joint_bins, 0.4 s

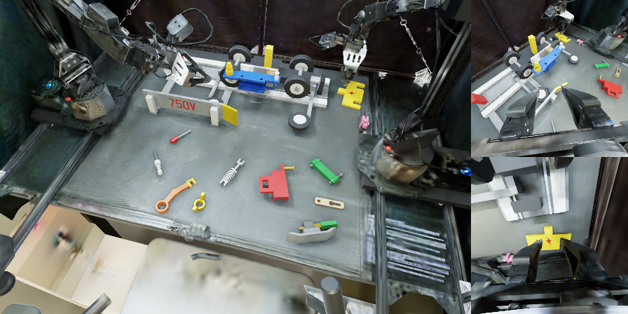R joints -65 6 28 2 54 -57, 303 -319 58, 1 2 -100, 99 -14 1, 38. L joints -15 -12 40 67 50 -104, 54 92 192, 57 -60 -56, -70 -71 4, 46. Camera -563 -161 708, 57 15 -81, 25 -97 -1

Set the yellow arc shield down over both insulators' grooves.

129 131 132 129 127 126 165 128 128 128 129 128 128 192
